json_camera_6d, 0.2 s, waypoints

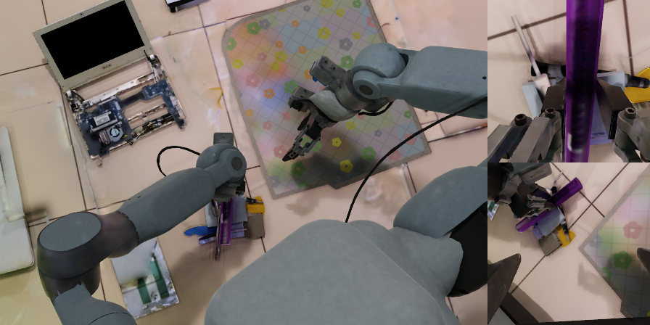R 104 -39 1299, -47 44 76, 38 -68 63, 101. L -41 76 1439, 1 22 97, 100 1 -1, 25. Camera 1467, 0 -20 -98
{"right": {"position": [0.104, -0.039, 1.299], "rotation": [-0.796, -0.584, -0.156, 0.378, -0.682, 0.626], "gripper": 0.101}, "left": {"position": [-0.041, 0.076, 1.439], "rotation": [0.015, -0.975, 0.224, 1.000, 0.013, -0.010], "gripper": 0.025}}

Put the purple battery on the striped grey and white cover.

{"right": {"position": [0.104, -0.039, 1.299], "rotation": [-0.797, -0.583, -0.156, 0.378, -0.683, 0.625], "gripper": 0.101}, "left": {"position": [-0.042, 0.075, 1.439], "rotation": [0.012, -0.976, 0.217, 1.000, 0.011, -0.006], "gripper": 0.000}}
